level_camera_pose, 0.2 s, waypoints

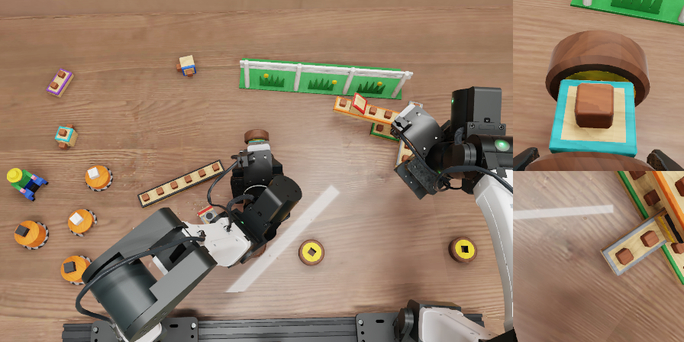R 294 736 281, -5 93 36, 74 -20 64, 78. L 2 845 320, -1 47 88, 100 -7 5, 51. Camera 903, 0 94 33, 100 0 0
R573684320495593536574480564078 L501711330499547588600493505051

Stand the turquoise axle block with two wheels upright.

R573684320495593536574479564078 L498717327495550586600500506010
